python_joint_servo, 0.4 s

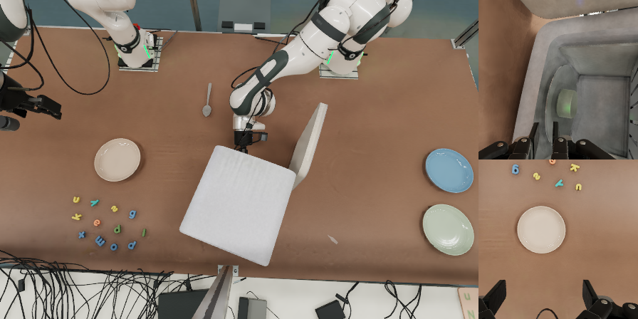R joints 2 5 0 -87 -5 88 3, 566 -520 432, -9 -9 -99, 1 -100 8, 89. L joints -33 47 -17 -98 115 127 131, 612 46 73, 91 3 -42, 42 2 91, 20. Camera 873 36 1030, -32 -1 -95, -4 100 0
right.servo_j([0.041, 0.089, 0.008, -1.522, -0.084, 1.532, 0.050])
right.gripper.move(0.089)
left.servo_j([-0.575, 0.819, -0.297, -1.709, 2.015, 2.209, 2.289])
left.gripper.move(0.020)

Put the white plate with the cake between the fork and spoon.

left.servo_j([-0.565, 0.848, -0.295, -1.666, 2.020, 2.223, 2.308])
